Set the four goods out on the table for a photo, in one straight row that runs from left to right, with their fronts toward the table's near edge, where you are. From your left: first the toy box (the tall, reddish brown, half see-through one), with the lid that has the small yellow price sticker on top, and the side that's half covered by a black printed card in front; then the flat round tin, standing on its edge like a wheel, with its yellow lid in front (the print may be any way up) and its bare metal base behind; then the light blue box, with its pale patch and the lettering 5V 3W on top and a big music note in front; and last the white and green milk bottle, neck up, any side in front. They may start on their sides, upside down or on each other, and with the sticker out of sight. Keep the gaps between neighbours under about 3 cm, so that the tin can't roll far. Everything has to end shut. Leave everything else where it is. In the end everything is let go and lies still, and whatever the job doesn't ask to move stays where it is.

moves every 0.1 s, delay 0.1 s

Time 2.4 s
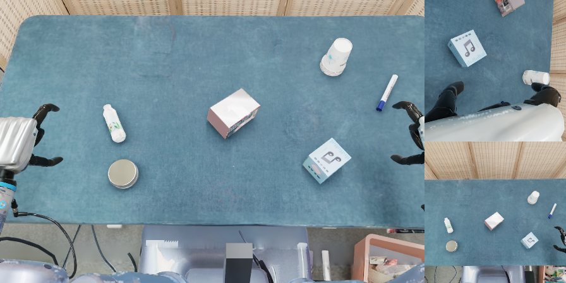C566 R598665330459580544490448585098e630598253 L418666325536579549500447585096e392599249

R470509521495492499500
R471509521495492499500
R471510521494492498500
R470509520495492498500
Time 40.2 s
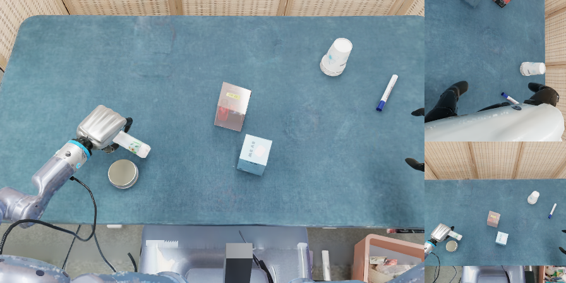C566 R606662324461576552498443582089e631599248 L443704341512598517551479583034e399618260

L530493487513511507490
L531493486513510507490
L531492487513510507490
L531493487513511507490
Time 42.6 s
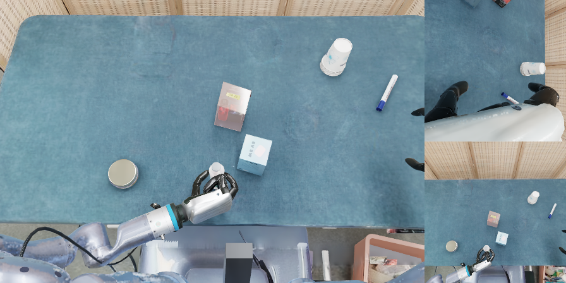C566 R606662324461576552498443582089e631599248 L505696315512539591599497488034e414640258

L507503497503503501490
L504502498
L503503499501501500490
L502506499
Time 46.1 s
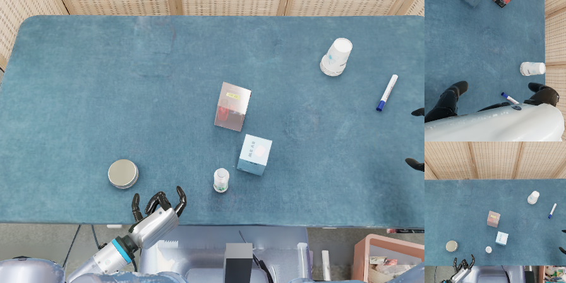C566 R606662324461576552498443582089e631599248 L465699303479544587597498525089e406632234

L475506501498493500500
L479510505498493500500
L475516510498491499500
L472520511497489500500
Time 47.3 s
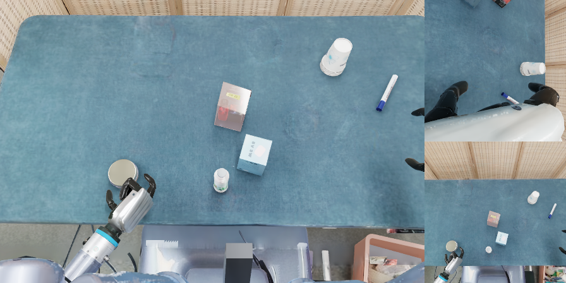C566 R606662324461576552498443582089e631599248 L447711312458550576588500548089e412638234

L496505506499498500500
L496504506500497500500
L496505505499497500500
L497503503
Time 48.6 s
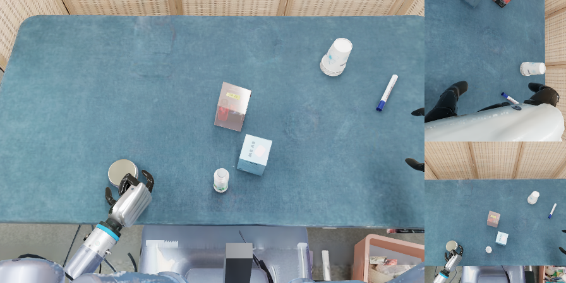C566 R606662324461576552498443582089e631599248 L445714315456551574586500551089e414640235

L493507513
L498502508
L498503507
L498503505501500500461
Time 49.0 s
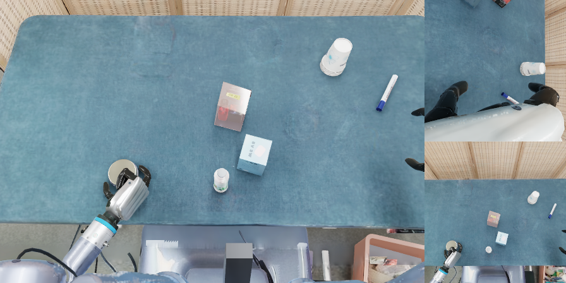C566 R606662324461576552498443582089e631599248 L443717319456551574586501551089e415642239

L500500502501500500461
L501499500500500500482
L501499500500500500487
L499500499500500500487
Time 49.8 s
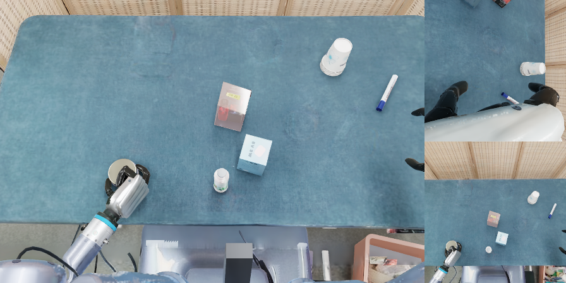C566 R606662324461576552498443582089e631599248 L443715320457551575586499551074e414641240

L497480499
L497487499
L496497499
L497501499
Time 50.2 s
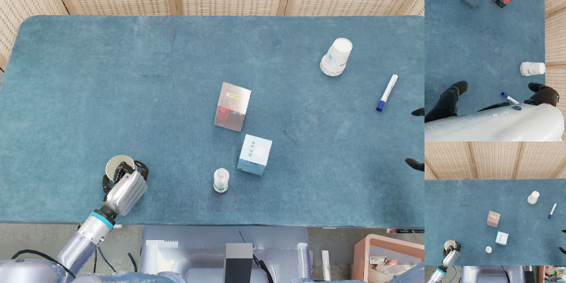C566 R606662324461576552498443582089e631599248 L443709320456551574586500551074e410637238

hold
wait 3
L504500499493500499490
L509499498486501499490
L509498497482502499490
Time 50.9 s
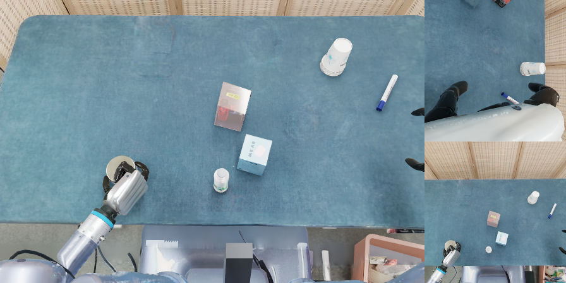C566 R606662324461576552498443582090e631599248 L445709320457558569586503551074e406632238

L507499496480502499490
L508498498479502499490
L509497498479502499490
L510497497480503499490
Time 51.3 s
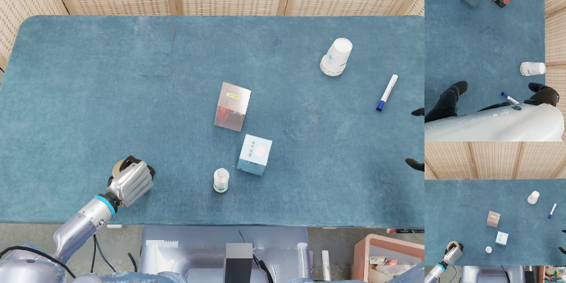C566 R606662324461576552498443582090e631599248 L449708319460577551587515546074e399622241

L510497497480503499490
L511497497480502498490
L512496498480502498490
L512497497480502498490
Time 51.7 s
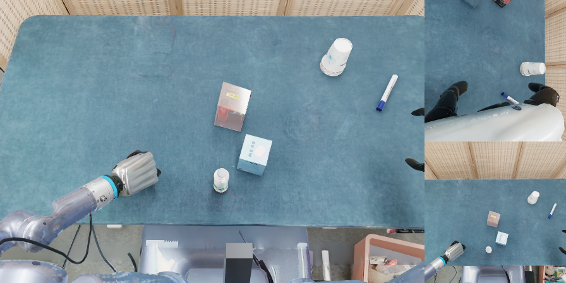C566 R606662324461576552498443582090e631599248 L453707317464589527589524538074e397617247

L512496499481503499490
L513496499481504499490
L511496499481503499490
L512496498480503498490
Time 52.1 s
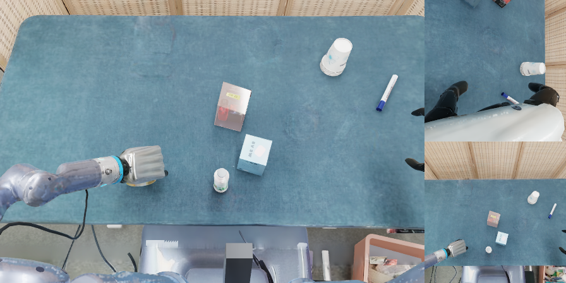C566 R606662324461576552498443582090e631599248 L458706316467594503591531528074e398615258

L513497498480503498490
L514497498480502498490
L515498497480502498490
L516500497480502497490
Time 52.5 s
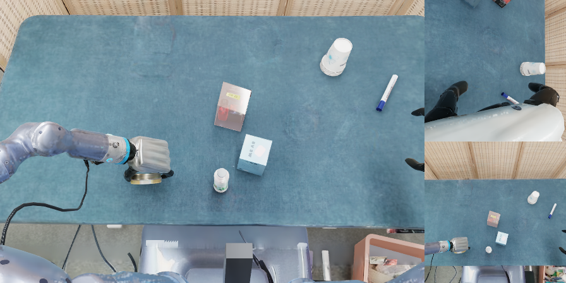C566 R606662324461576552498443582090e631599248 L461705316468593480592535518074e402614272

L516501496479503497490
L514504496480503497490
L511506497482503497490
L508505497488502498490
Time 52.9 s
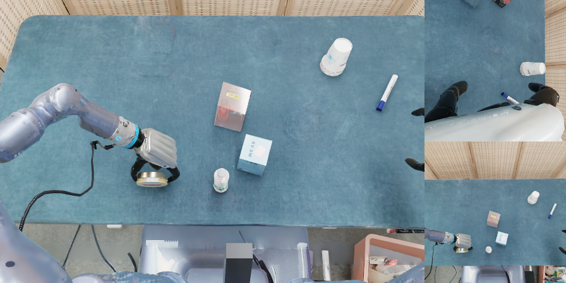C566 R606662324461576552498443582090e631599248 L464707315470584454593535504074e414617286

L507504497495501499490
L505505498
L501507499499500500490
L501508500
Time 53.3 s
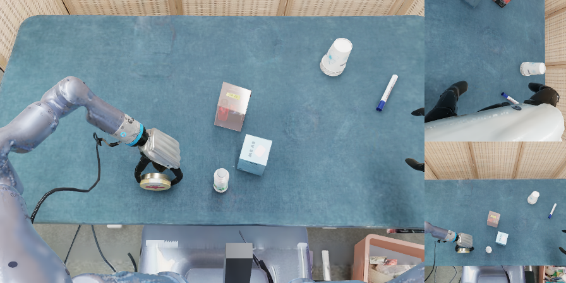C566 R606662324461576552498443582090e631599248 L466709315471582450594535502074e419620290

L502506499498500499490
L502503499499501499529
L502500499499501500529
L502500499500500500514
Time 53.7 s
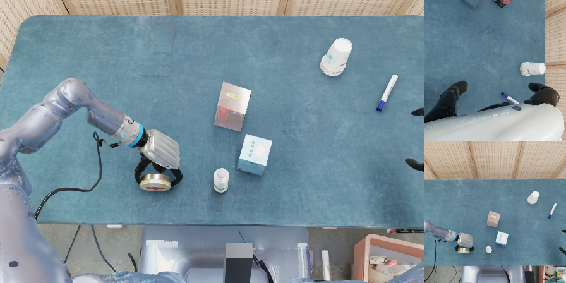C566 R606662324461576552498443582090e631599248 L466710315471581450594534502087e421621291

L502500499500500500505
hold
hold
hold
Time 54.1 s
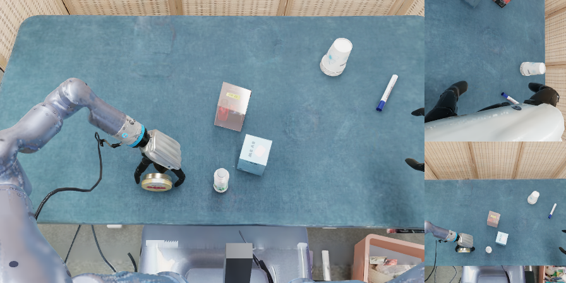C566 R606662324461576552498443582090e631599248 L466710314471581449594534502089e421620291

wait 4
L506488507501497500500
L512476514502494499500
L517473519504489498500
L520476517506484497500
L522478516507482497500
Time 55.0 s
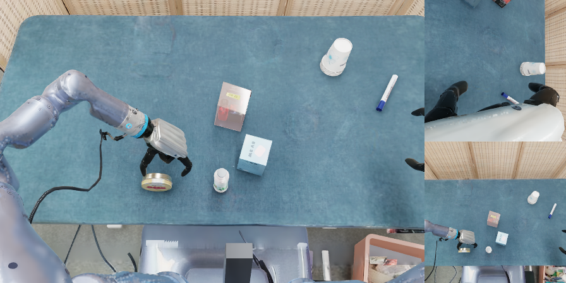C566 R606662324461576552498443582090e631599248 L473702319479583448594532514089e417617290

L521480516507482498500
L523482516507482498500
L524483516507482498500
L524484516507483498500
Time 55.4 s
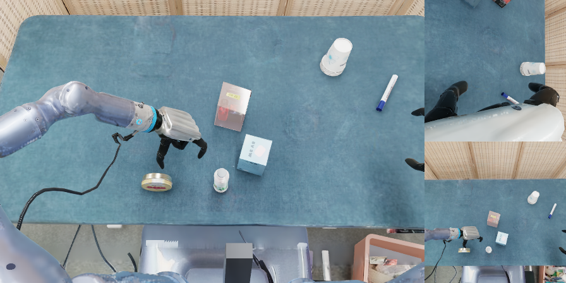C566 R606662324461576552498443582090e631599248 L483694324497587451587527541089e411609287

L526484517508484498500
L531490506506489498500
L515490513508494501500
L514487518509489501500
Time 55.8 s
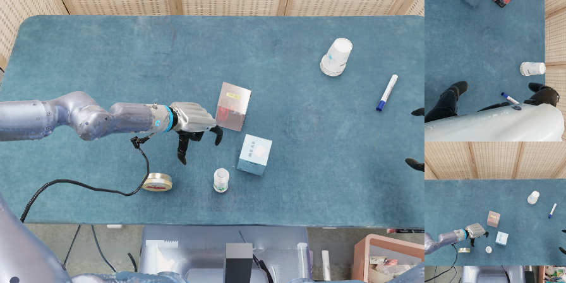C566 R606662324461576552498443582090e631599248 L495689327509590457577521560089e422589297

L523485523508481498500
L533488516506479497500
L534494513505480497500
L534497510505481497500
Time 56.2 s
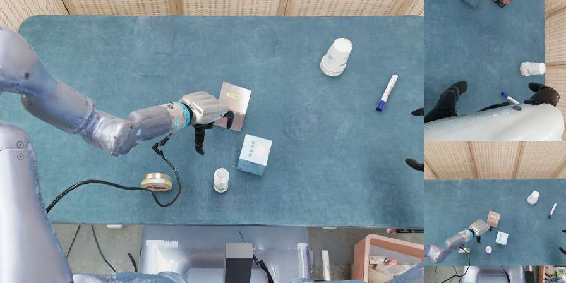C566 R606662324461576552498443582090e631599248 L504685334520593469561513578089e443577305

L521500504503489499500
L517507500503490499500
L517511501503489499500
L519513497502490498500
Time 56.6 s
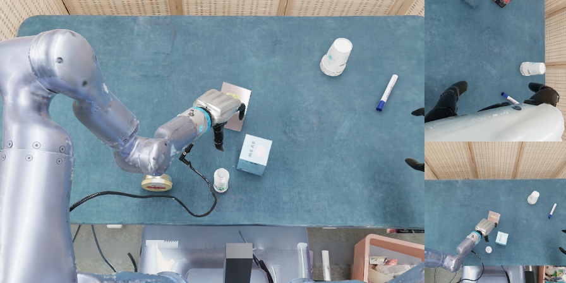C566 R606662324461576552498443582090e631599248 L514686337528594480544506589089e459581308

L511507499502494499500
L505508498502494499500
L504509499502494499500
L504511497501494500500
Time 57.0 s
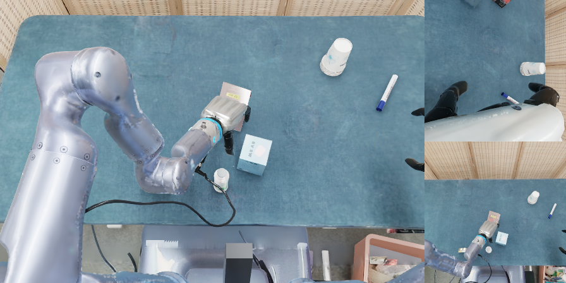C566 R606662324461576552498443582090e631599248 L517689336531594485536503593089e467588308

L504509498501495500500
L504508498501496499500
L503508498501496499500
L503508498501496499500
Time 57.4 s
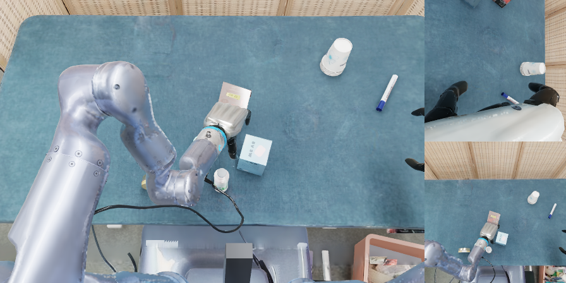C566 R606662324461576552498443582090e631599248 L519692336532594489531501595089e470593307

L502507498500496500500
L501504499
hold
hold
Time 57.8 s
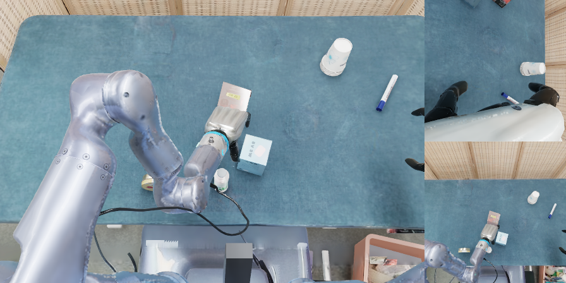C566 R606662324461576552498443582090e631599248 L519694335533594490527501596089e472597307

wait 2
L504512498
L507523497
L507526495
L505522495
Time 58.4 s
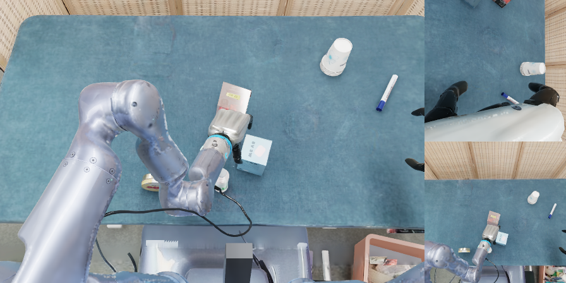C566 R606662324461576552498443582090e631599248 L521699335533594491527500596089e474601306

L503515497
L502511497
L501505499500501500460
L500502498500501500460
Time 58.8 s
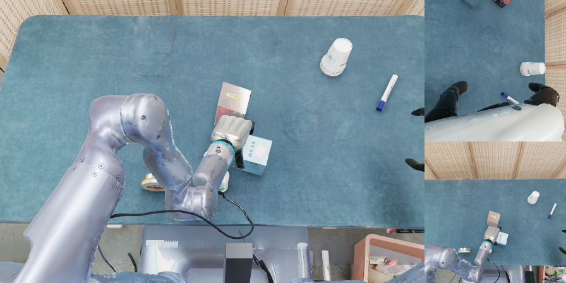C566 R606662324461576552498443582090e631599248 L523704335533594491527500596076e475606305

L499501499500500500474
L499501499500500500485
L499501500500500500485
L499501500500500500485
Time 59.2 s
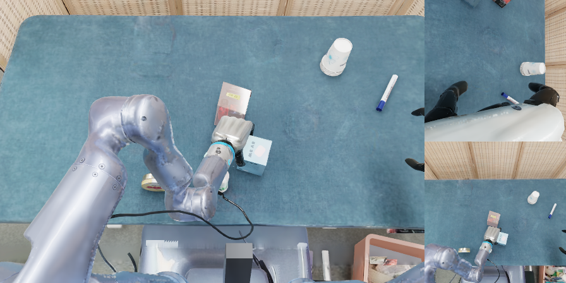C566 R606662324461576552498443582090e631599248 L523704335533594491528500596067e475606305

L499495499
L499490499
L500481502
L502474505
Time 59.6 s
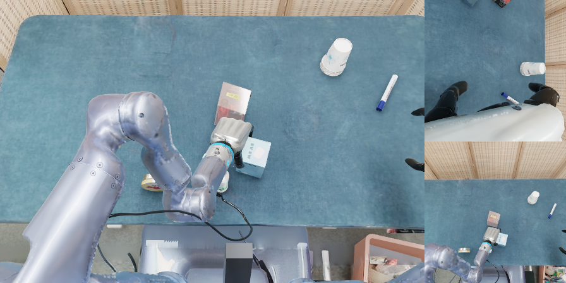C566 R606662324461576552498443582090e631599248 L522702333533594489528501596067e474604305

L502482505
L501492504
L500498502
L501498502
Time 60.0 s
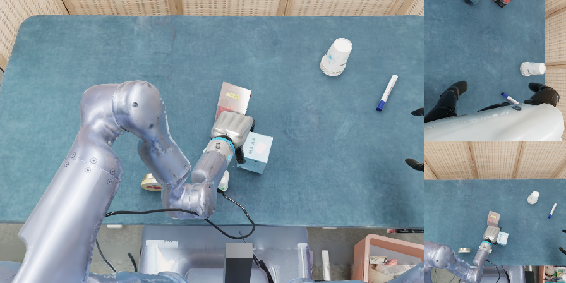C566 R606662324461576552498443582090e631599248 L523698334533594490528500596067e474601306

L501498502
L501498502
L501498502
L500498501
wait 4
L492482497500507500490
L484465494500514500490
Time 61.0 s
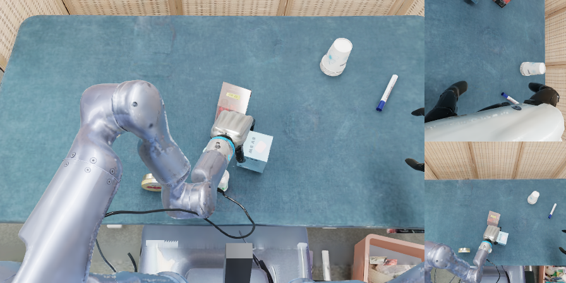C566 R606662324461576552498443582090e631599248 L522695332532594488532501595067e470596306

L477452497501517499490
L475449496501519500490
L473448494500520500490
L472449494500519500490
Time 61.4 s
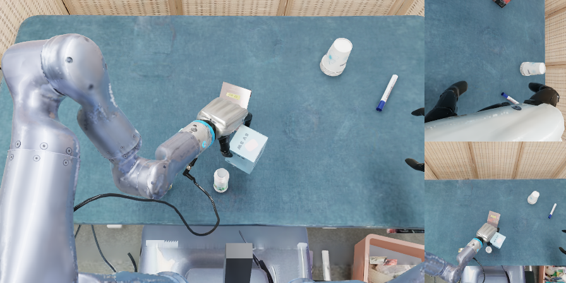C566 R606662324461576552498443582090e631599248 L514676329529594480556500583067e453576305

L467453491501519500490
L464456488501520501490
L462473486501518502490
L461488488503515502490
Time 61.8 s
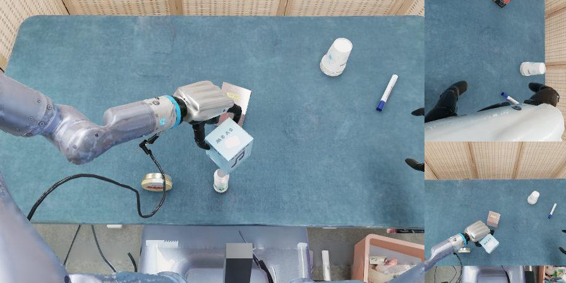C566 R606662324461576552498443582090e631599248 L502658324524593473576499565067e431561293

L464497486501513502490
L472513490502514502490
L479528493503515502490
L484535489500514501490
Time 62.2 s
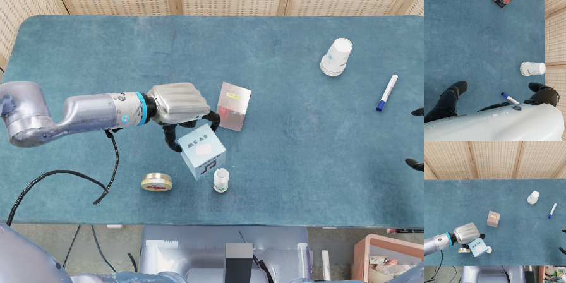C566 R606662324461576552498443582090e631599248 L491660321518594471585499552067e421561287

L491536491499514500490
L495537495499513500490
L497539496499513500490
L499524496499508499490
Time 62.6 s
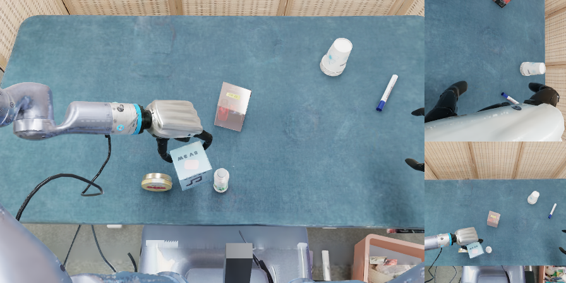C566 R606662324461576552498443582090e631599248 L487675319511594469594500535067e422573295

L501524497499509499490
L503530500499511499490
L502539500499513500490
L504524496499509499490
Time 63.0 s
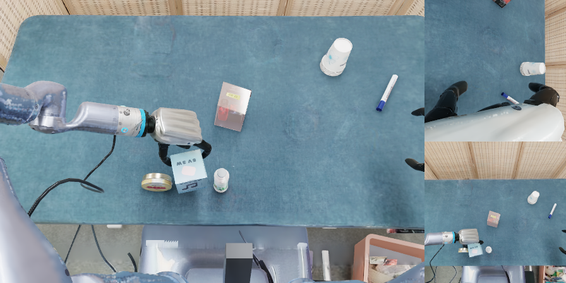C566 R606662324461576552498443582090e631599248 L486686320507594467598500522067e426584300

L504521497499508500490
L504521500499508500490
L504523501500508500490
L505519498499507499490
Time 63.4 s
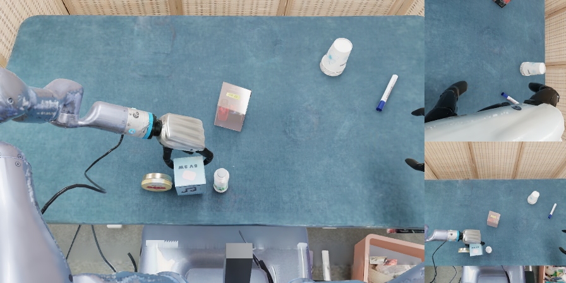C566 R606662324461576552498443582090e631599248 L487695321503594466599501510067e431595304

L504516498499506499490
L502511498499504500490
L501509497
L501508498
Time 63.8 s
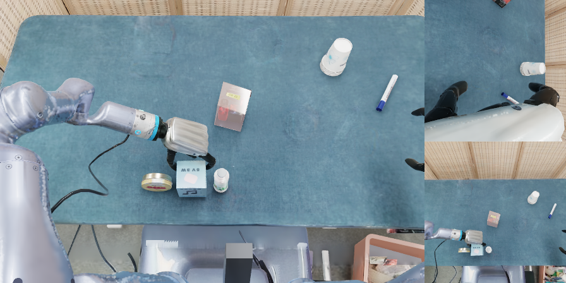C566 R606662324461576552498443582090e631599248 L488700321501594466600500503067e435603305

L501509498499501499490
L500509498
L500509498
L501507497
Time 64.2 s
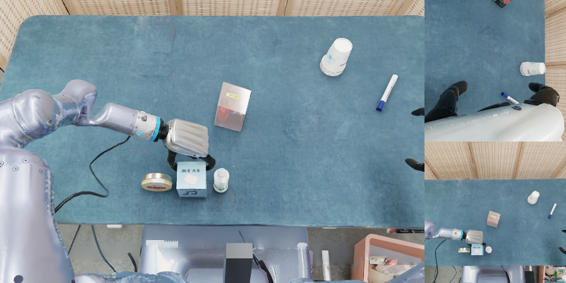C566 R606662324461576552498443582090e631599248 L489704321501594466600500502067e436607304

L501504498500500500533
L500501498499500500533
L500501498499500500517
L500501500500500500505
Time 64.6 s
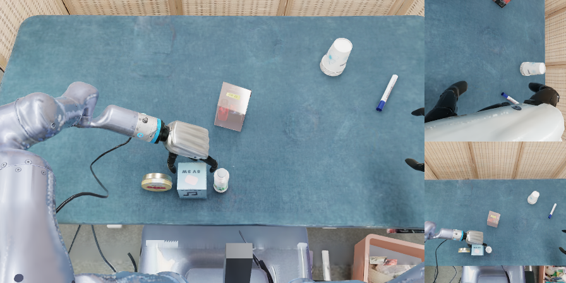C566 R606662324461576552498443582090e631599248 L489704321501594466600500502086e437609304

L500502498
hold
hold
hold
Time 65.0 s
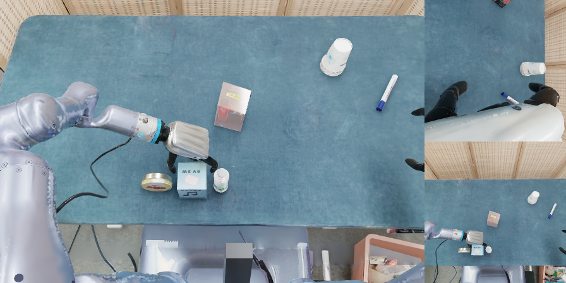C566 R606662324461576552498443582090e631599248 L489705321501594466600500501086e437607304

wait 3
L500484506500498501500
L500468512501497501500
L502463521504490502500
L504470521505483503500
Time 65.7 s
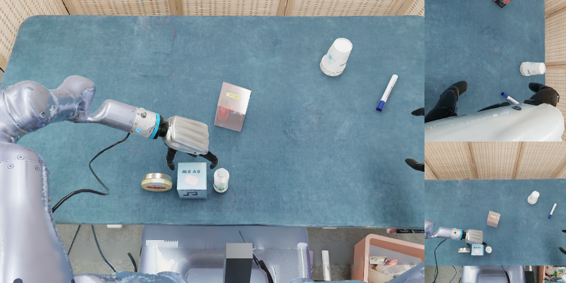C566 R606662324461576552498443582090e631599248 L489696324502594467600501508086e434599304

L507476521505480504506
L509478525505479504506
L512482526505479503500
L512485526505480503500
